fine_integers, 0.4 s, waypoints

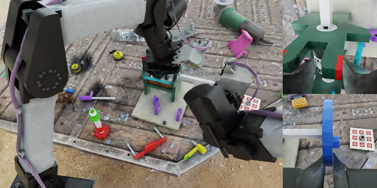R 283 -135 92, 93 -23 -29, -24 -97 0, 11. L 364 39 107, 10 -31 -95, -96 23 -17, 43. Camera -82 1 558, 61 15 -78, 15 -99 -8
28304,-13489,9236,24007,-2885,17744,1078,36386,3935,10750,18183,-23779,4650,4314

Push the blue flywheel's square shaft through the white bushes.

28396,-11708,9232,24422,-2716,17919,0,36392,3933,10789,18197,-23783,4667,0
